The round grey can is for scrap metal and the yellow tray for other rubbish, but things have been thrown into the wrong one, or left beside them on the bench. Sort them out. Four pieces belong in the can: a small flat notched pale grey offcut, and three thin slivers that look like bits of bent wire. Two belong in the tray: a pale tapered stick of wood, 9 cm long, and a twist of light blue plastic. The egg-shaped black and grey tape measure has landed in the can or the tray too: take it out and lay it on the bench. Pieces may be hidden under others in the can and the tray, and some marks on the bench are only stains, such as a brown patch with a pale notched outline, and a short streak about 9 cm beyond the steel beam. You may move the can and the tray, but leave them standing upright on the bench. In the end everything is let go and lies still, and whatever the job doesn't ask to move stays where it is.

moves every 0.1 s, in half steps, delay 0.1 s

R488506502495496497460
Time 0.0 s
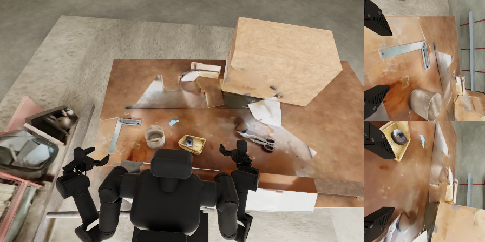C559 R581780385481557580598502522108e571767261 L383787368533560573591499459108e411763256

R477512505490492495460
R457516511482486491463
R444520516477482488478
R433520521477478486493
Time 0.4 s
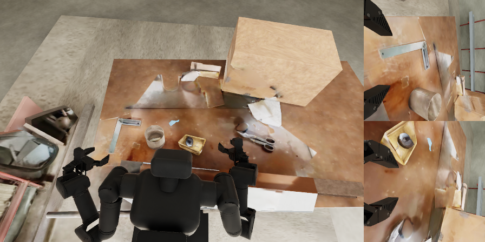C559 R574785385478568570596500529068e579767268 L383787368533560573591499459108e411763256

R431524522481476487500
R456510514487486492500
R485502505492496496500e587448535
R479508507482494491500e615424579
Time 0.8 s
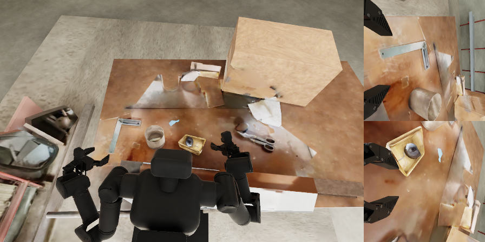C559 R563789387474575561592499540067e591763281 L383787368533560573591499459108e411763256

R460516513472488486500e629398629
R465508509477488486500e614402615
R452510509470484484500e588406646
R446518509462482480500e561410672
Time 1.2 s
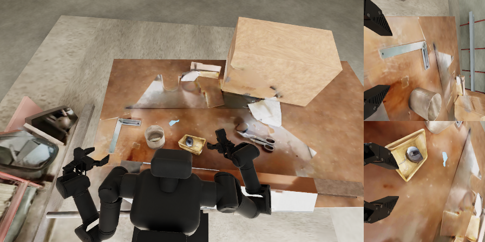C559 R557793389474580553589499545067e601756291 L383787368533560573591499459108e411763256

R465512509472486484500e542424633
R465516515471484482500e519428634
R456524520473482481500
R463514516484486490500
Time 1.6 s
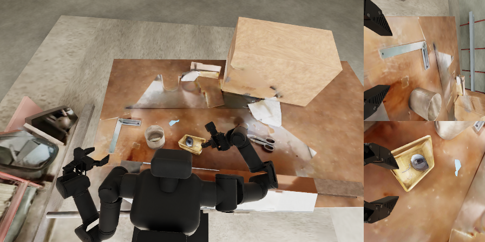C559 R547798390479593531583500556067e607743316 L383787368533560573591499459108e411763256

R467508515488508495500
R466514511484526495500e494460554
R461524508479528492500e483466560
R468522512482528489500
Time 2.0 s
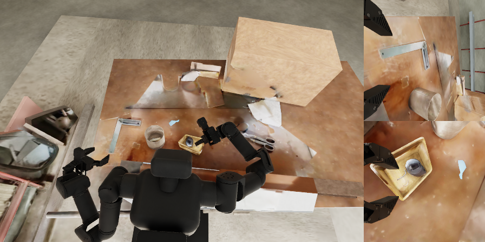C559 R540800392486596522589503545067e602739330 L383787368533560573591499459108e411763256

R459520511482530491500
R454522508481530493500
R454522508481530493500e459488549
R458518507482528495500e463480547
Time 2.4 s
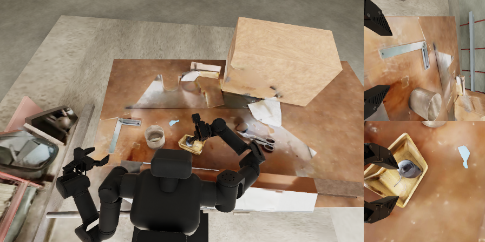C559 R531805394495599511597503523067e595738339 L383787368533560573591499459108e411763256

R478508509490516495500
R482508508492512496500
R478510505491514499500e483482524
R476510503492512501500e487474525
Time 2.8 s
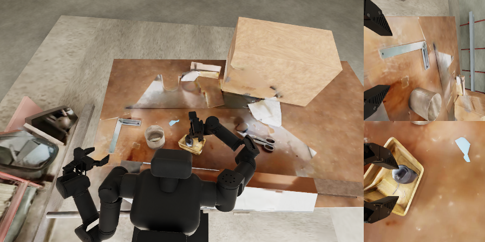C559 R526807394497600503599502511067e590736344 L383787368533560573591499459108e411763256

R488504508496510499500
R491502505496506499500
R490504503498502507500
R487504504500500513500e514476504
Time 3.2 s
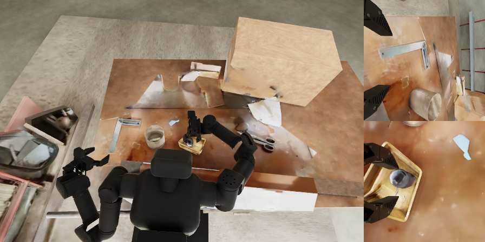C559 R523808395496600501600504506067e589733347 L383787368533560573591499459108e411763256

R490504503499500515500e520472502
R497502505500500513500
R497504505500502513500
R501504502500502506500
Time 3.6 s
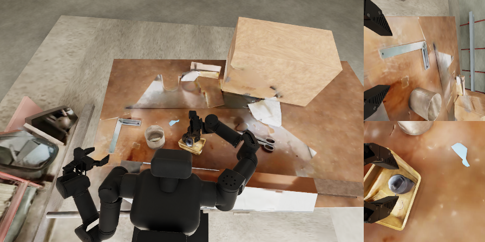C559 R521809396486599500599514506067e591730347 L383787368533560573591499459108e411763256

hold
hold
hold
R503512503
R501526504
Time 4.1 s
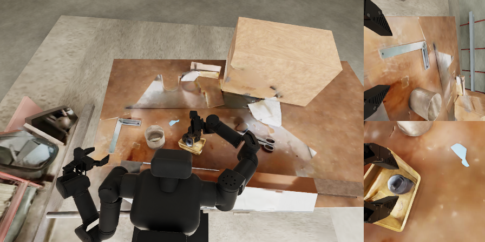C559 R521810396484599500599516506067e591731346 L383787368533560573591499459108e411763256

R500534500
R497530497
R499524496
R497518497
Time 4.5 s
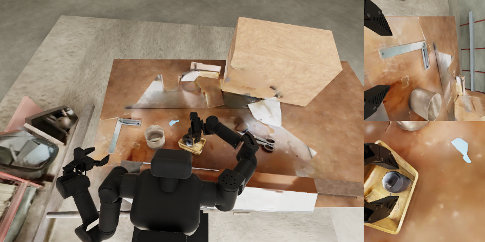C559 R521815397485599500599515505067e590733346 L383787368533560573591499459108e411763256

R497516497
R497516497
R497516499
R497514497
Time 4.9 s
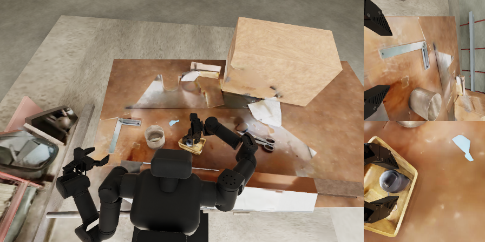C559 R521818397484599500599515505067e590734346 L383787368533560573591499459108e411763256

R497512497
R497508497
R497504499
hold
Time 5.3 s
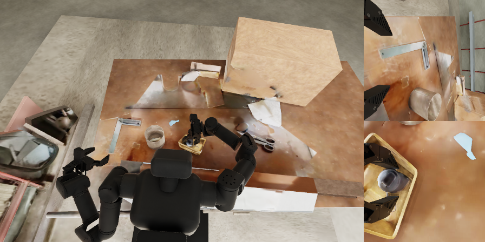C559 R521820397485599500599515505067e589734346 L383787368533560573591499459108e411763256

R496500499
R496500499
hold
hold
hold
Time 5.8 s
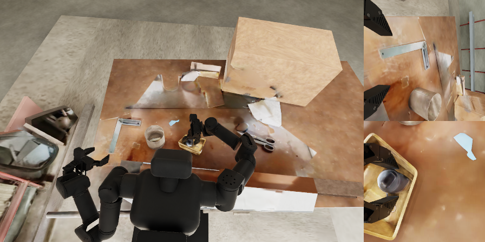C559 R521820397485599500599515506067e589734346 L383787368533560573591499459108e411763256

hold
R500498500500500500460
R500498500500500500460
R500498500500500500460
R500500500500500500460
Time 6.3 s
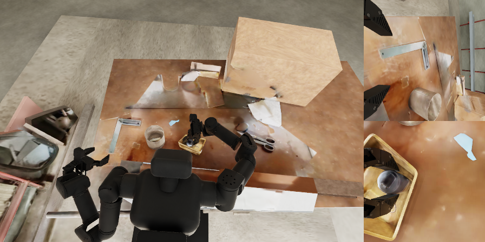C559 R521820397484599500599516506057e589734346 L383787368533560573591499459108e411763256

R500500500500500500460
R500500500500500500460
R503482501
R503464501
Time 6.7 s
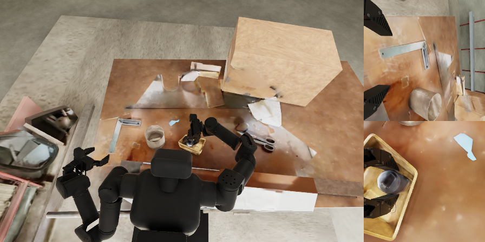C559 R521819396484599500599516506057e589734346 L383787368533560573591499459108e411763256

R517440514
R531424524
R550440539
R558462545
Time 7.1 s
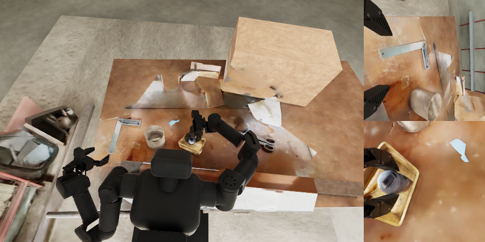C559 R525808398484599499599516506057e592729347 L383787368533560573591499459108e411763256

R558478538
R556488539
R559498542
R559504542
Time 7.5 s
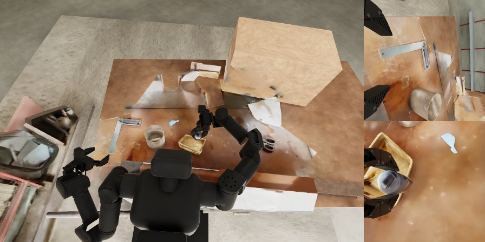C559 R538805406485599499599515506057e593725348 L383787368533560573591499459108e411763256

R555504541
R557506541
R556504539
R552512538
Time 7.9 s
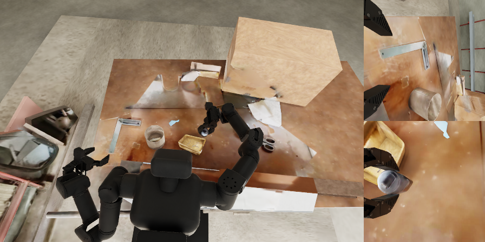C559 R549807413485599499599515506057e590722351 L383787368533560573591499459108e411763256

R550518539
R546518534
R526508523
R514514512
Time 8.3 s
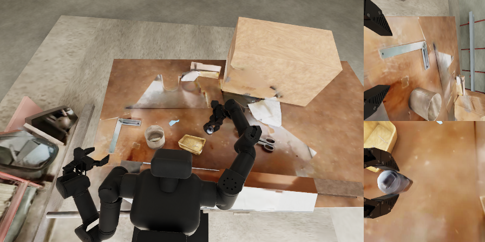C559 R559811420485599500599515506057e585720355 L383787368533560573591499459108e411763256

R511524509
R513526508
R509520508
R506516506
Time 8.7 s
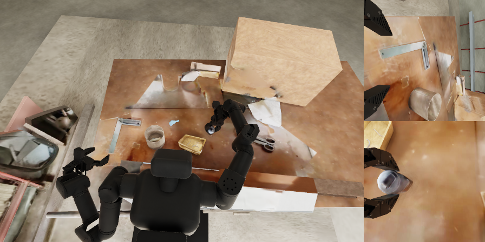C559 R561816421484599500599516506057e582719356 L383787368533560573591499459108e411763256

R506512505
R504510505e490488507
R504510505e490488507
R512510505
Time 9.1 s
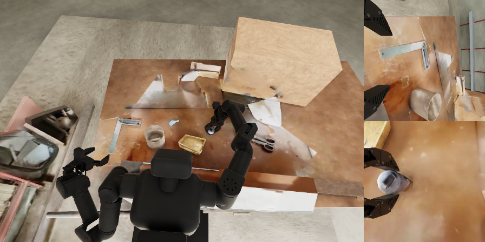C559 R561818422484599500599516506057e580719357 L383787368533560573591499459108e411763256

R510510505
R504506505
hold
hold
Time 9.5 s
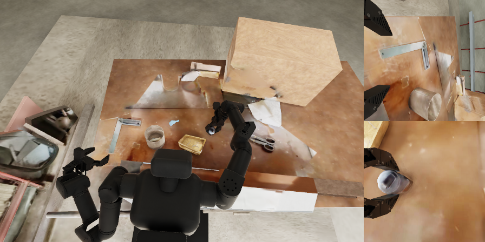C559 R563820422484599500599516506057e579718358 L383787368533560573591499459108e411763256

hold
hold
R499498503500500500518
R500498500500500500518
R500498500500500500516
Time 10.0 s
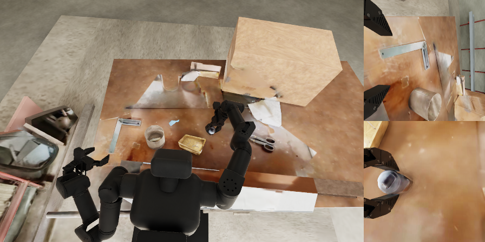C559 R563820423484599500599516506062e579718358 L383787368533560573591499459108e411763256

R501502497500500500507
hold
hold
hold
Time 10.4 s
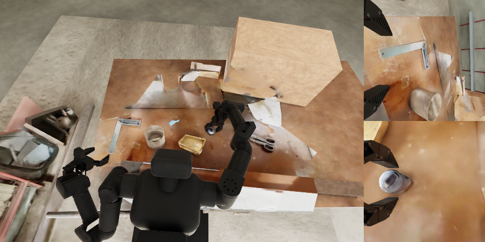C559 R563819422484599500599515506073e580718358 L383787368533560573591499459108e411763256

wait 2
R500480500
R500460500
R509428501
R518410498
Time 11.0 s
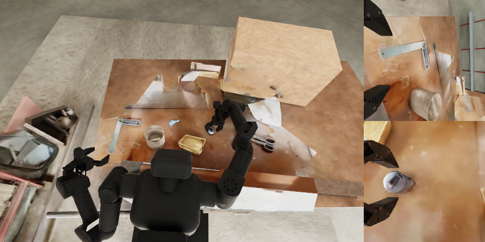C559 R563815421485599499599515506073e582716357 L383787368533560573591499459108e411763256

R551414488
R576430476
R584452473
R569466478e542466474
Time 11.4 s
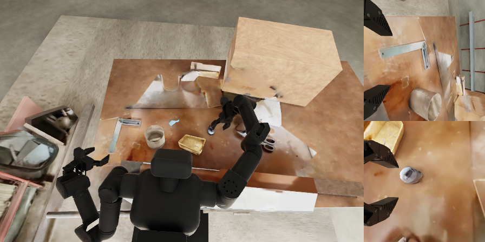C559 R576799417485599500599515505073e593710352 L383787368533560573591499459108e411763256

R557474480e533466479
R544482486
R536484489
R530486488
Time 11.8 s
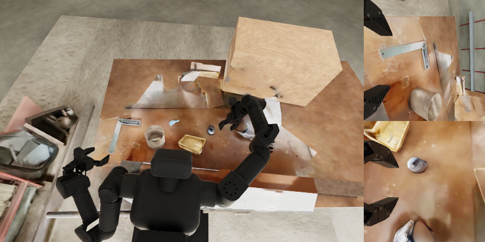C559 R584795414484599500599516506073e599705348 L383787368533560573591499459108e411763256

R532486490
R525490492
R521492493e506474494
R517492495e505472496
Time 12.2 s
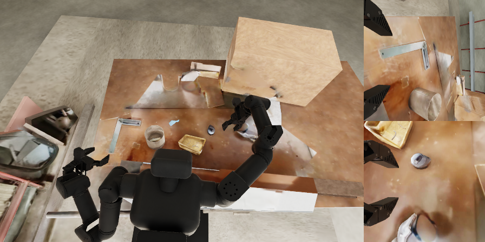C559 R589794412483599500598517506073e601703346 L383787368533560573591499459108e411763256

R521492493
R515494495
R513494496
R513494496
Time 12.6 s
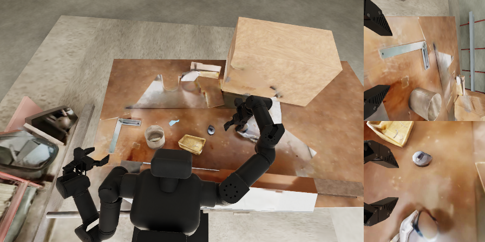C559 R592793411484599500599516506073e603700345 L383787368533560573591499459108e411763256

R511494496e500480500
R506498498e498482501
R506496500
hold
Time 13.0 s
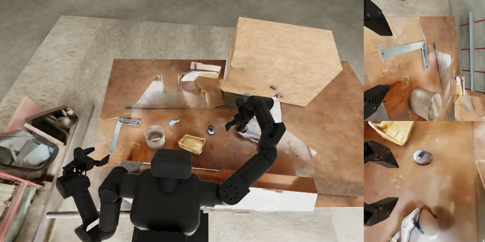C559 R594792410484599500599516505073e603698344 L383787368533560573591499459108e411763256

hold
hold
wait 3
L510500505497504503460
L522500510494508506460
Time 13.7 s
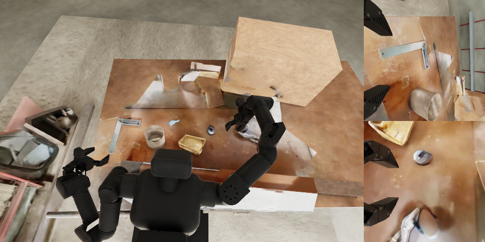C559 R593792410485599500599515506073e603698345 L384787368533561572591499459105e410762256

L524498509495508506460
L524500509496508508460e471478488
L524500509494508508461e463472489
L532502507490510509471
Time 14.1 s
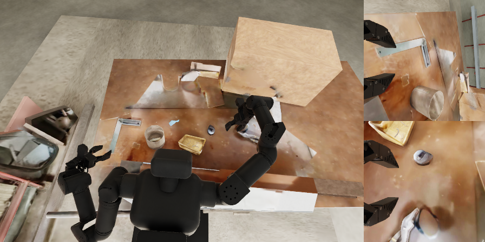C559 R593792410485599500599515506073e603698345 L388786371534565568589503454051e405760256

L530500509492510509483
L531498511494512508494
L521500508495508506500
L521500508495506506500
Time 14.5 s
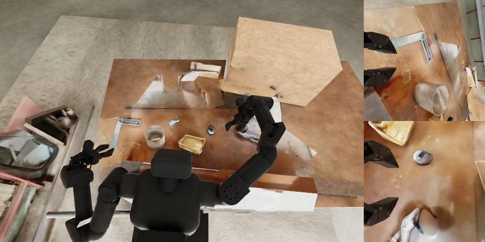C559 R593792410485599500599515506073e603698345 L393786373534569563585505448035e399757257

L524502509494508506500
L531500511492510507500e459482515
L529500512492510509500e459482517
L530500509492510509500
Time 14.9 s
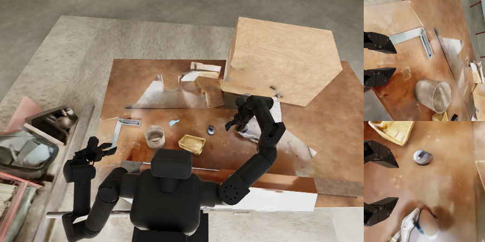C559 R593792410485599500599515506073e603698345 L397786375534574559583506444035e394755260

L526500509494508506500
L524498511496510508500
L525498513496510508500
L529498512494510508500
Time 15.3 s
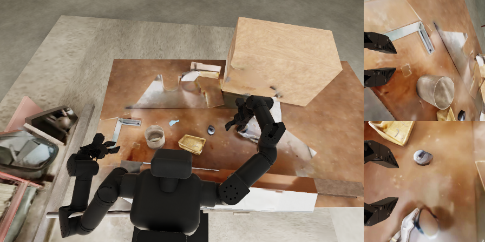C559 R593792410485599500599515506073e603698345 L402786377533578553578508439035e387753264

L530496514494510508500
L531496513494510508500
L524498511494508508500
L524498511494508508500
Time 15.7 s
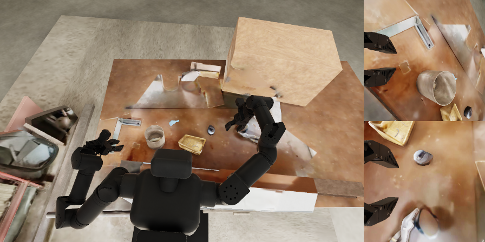C559 R593792410485599500599515506073e603698345 L408786379532583546574510433035e379750273

L527498512494510508500
L530496514494510508500
L530498514494510506500
L531496513494510506500
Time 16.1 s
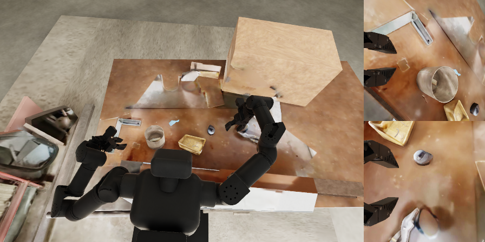C559 R593792410485599500599515506073e603698345 L413786381530586541569510428035e374747282

L524498511496508508500
L524498511496508508500
L526498511494510506500
L528496514494510508500
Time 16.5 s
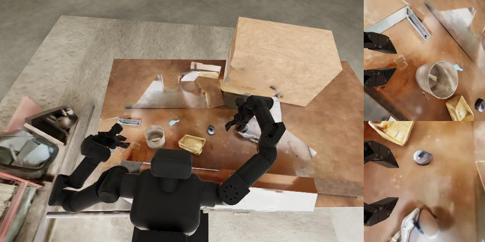C559 R593792410485599500599515506073e603698345 L418785383528589536564510424035e370744292

L526498515494510508500
L528498514494510508500
L521498512496508508500
L523496512496508508500
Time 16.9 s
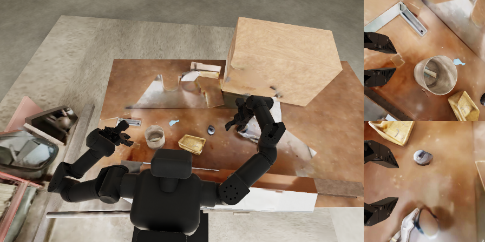C559 R593792410485599500599515506073e603698345 L423785386525592530558511419035e367739306

L525498513494508508500
L526496515494510508500
L522494516495508510500e486418574
L521492519495506512500e493418576
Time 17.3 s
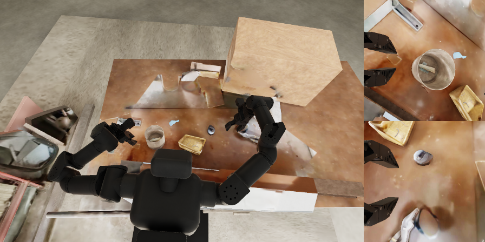C559 R593792410484599500599515506073e603698345 L429786387523595523551509415035e366731317

L517490520497506509500e500434567
L515490522497506509500e509446562
L521494519495508510500
L521494521495508510500
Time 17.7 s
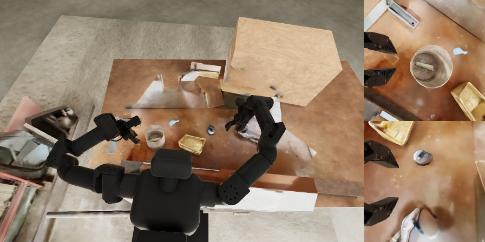C559 R593792410484599500599515506073e603698345 L433785389518596519547508412035e367721328

L524494517494510508500
L522496516494508508500
L519498513496508508500
L519496515497508509500
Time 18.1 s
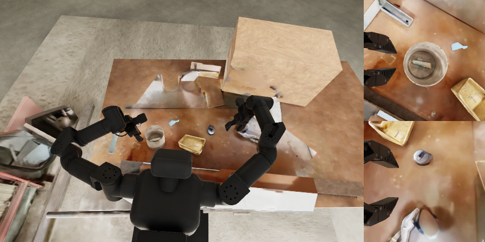C559 R593792410484599500599515506073e603698345 L438784393513598514541507409035e372714341

L523496512494508508500e532462547
L522496516494508508500
L521496514494508508500
L523498512494508508500
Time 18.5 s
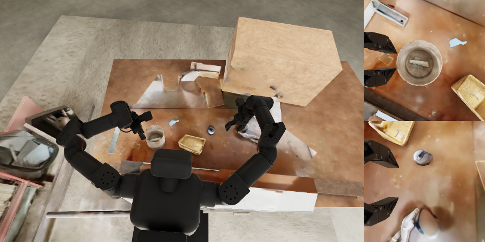C559 R593792410484599500599515506073e603698345 L443784395509599508535505406035e378709349

L518498511494506508500
L511500509497504505500
L509498508499504504500e517470515
L513498507e518466517
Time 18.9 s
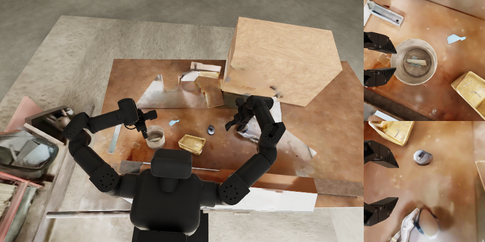C559 R593792410484599500599515506073e603698345 L447784396505600505531503405035e383705355

L512496513499502504500
L510498512
L511500507499502503500
L508500506497502503500e516472510
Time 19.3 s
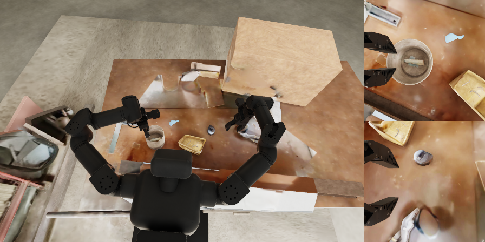C559 R593792410484599500599515506073e603698345 L449783398503600504529503404035e387700357

L508498506e518464509
L503496510501502502500
L504498507
L508500504499502503500
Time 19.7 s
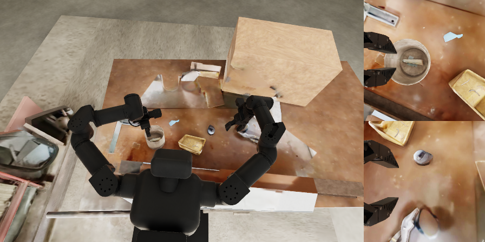C559 R593792410484599500599515506073e603698345 L451783399502600503528502404035e390696359

L508500504e518470509
L508500504e517464507
L501496510501502504500
L504498507
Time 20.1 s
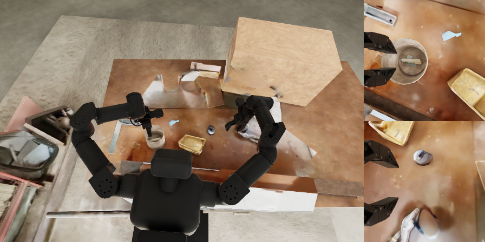C559 R593792410484599500599515506073e603698345 L453783399501600502527502404035e392692360

L508500506
L508500506498500501500e516476505
L508500504498502501500e521470506
L501498508
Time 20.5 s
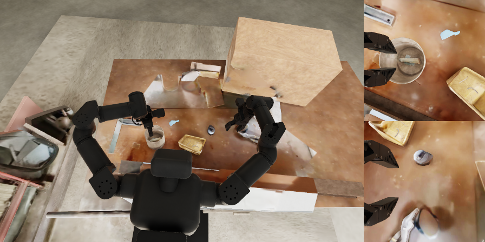C559 R593792410484599500599515506073e603698345 L454783400501600501526501403035e395690361

hold
hold
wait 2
L508508504
L516516503501502502500
